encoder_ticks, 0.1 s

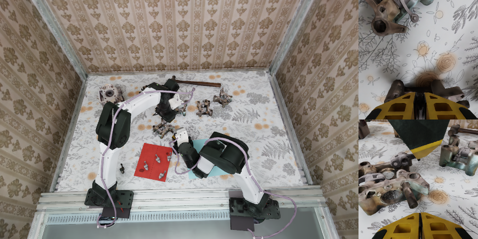R joints 58 124 38 67 28 10, 308 40 36, 84 46 -29, 47 -88 -2, 0. L joints -29 124 100 -58 2 13, 388 83 65, 10 -10 -99, -67 -74 1, 6. Camera -152 -30 946, 52 6 -85, 7 -100 -3
2712,3462,2485,2813,2369,2163,0,1724,3455,3181,1388,2073,2200,6

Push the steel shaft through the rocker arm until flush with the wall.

2712,3466,2489,2794,2368,2161,0,1723,3459,3191,1375,2064,2198,0
